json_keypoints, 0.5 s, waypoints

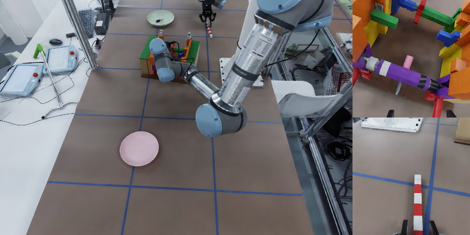R 188 -501 32, -13 70 -70, 98 18 -1, 34. L 449 129 123, -17 -43 -88, -96 -14 25, 76. Camera 377 1112 1026, 3 -58 -82, -100 -4 0
{"right": {"points": [204.5, -585.0, 116.2, 161.7, -505.4, 32.7, 215.0, -495.8, 32.2]}, "left": {"points": [469.1, 180.7, 229.4, 403.2, 122.1, 135.1, 494.9, 135.0, 111.4]}}

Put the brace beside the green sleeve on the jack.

{"right": {"points": [201.9, -572.9, 104.1, 159.2, -493.4, 20.5, 212.2, -483.8, 19.9]}, "left": {"points": [469.1, 180.6, 229.5, 403.1, 122.1, 135.1, 494.9, 135.0, 111.4]}}
